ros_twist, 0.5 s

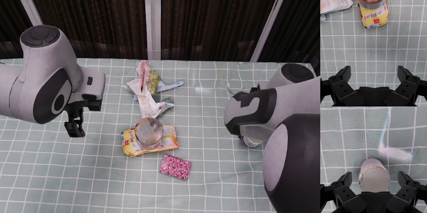R 489 -349 37, -1 0 -100, 2 -100 0, 85. L 453 155 156, 0 -2 -100, -100 -2 0, 85. Camera 84 -80 887, 50 3 -86, 7 -100 0

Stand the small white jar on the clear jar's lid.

right_twist: {linear: {x: 0.000, y: 0.000, z: 0.000}, angular: {x: 0.00, y: 0.00, z: 0.00}}
right_gripper: {position: 0.085}
left_twist: {linear: {x: -0.003, y: 0.016, z: 0.007}, angular: {x: 0.00, y: 0.00, z: 0.00}}
left_gripper: {position: 0.085}
